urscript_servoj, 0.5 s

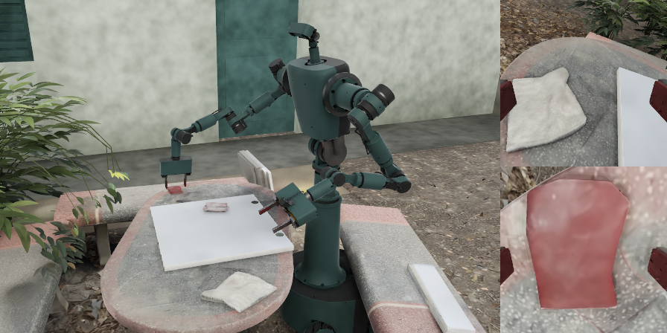R joints 158 -82 34 32 43 -76 -70, 545 -431 34, 4 -11 -99, -100 -3 -4, 86. L joints -62 -97 105 -140 22 36 -25, 391 427 217, 92 1 -39, 13 -95 27, 86. Camera 912 1682 902, -32 -88 -34, -94 34 0
servoj([2.7654, -1.4384, 0.5867, 0.5544, 0.7452, -1.3235, -1.2253]) # right
rq_move(1) # right
servoj([-1.0810, -1.6899, 1.8296, -2.4514, 0.3916, 0.6247, -0.4444]) # left
rq_move(0) # left

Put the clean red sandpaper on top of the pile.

servoj([2.7812, -1.4685, 0.5799, 0.4846, 0.7487, -1.2979, -1.2475]) # right
